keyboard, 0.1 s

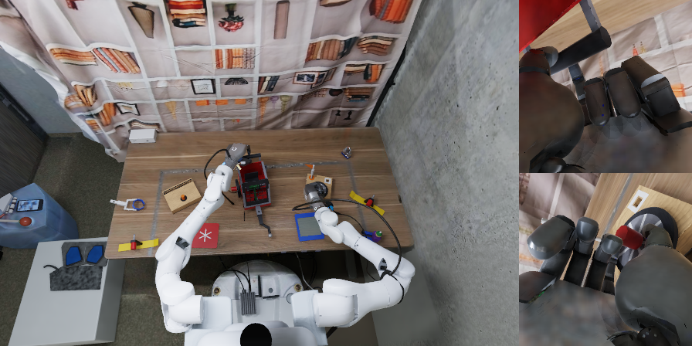R 302 1352 712, 59 36 72, 75 7 -65, 40, tips -52 -134 240, -50 -185 240, -11 -127 173, 11 -126 167, 23 -134 140. L -44 1231 820, 21 93 29, -17 -26 95, 17, tips -68 151 218, -69 178 220, -32 148 128, -13 151 125, 2 166 111. Camera 1419, 0 86 51, 100 0 0

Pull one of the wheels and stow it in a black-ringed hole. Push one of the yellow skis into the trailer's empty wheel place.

R> a11 r6 s14 i1 e1 j1 z3 L> x17
